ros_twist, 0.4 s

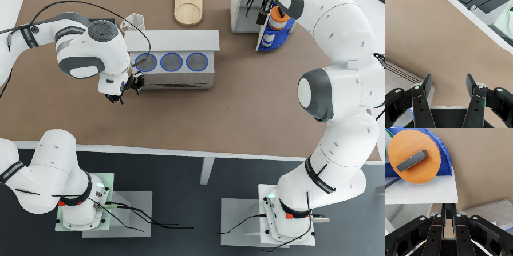R 650 -253 223, 4 12 -99, -97 24 -1, 12. L 286 214 172, 0 0 -100, -59 81 0, 60. Camera -187 -27 1094, 37 1 -93, 6 -100 1

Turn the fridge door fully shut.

right_twist: {linear: {x: -0.019, y: -0.102, z: 0.000}, angular: {x: -0.33, y: -0.03, z: 0.93}}
right_gripper: {position: 0.000}
left_twist: {linear: {x: 0.000, y: 0.000, z: 0.000}, angular: {x: 0.00, y: 0.00, z: 0.00}}
left_gripper: {position: 0.060}
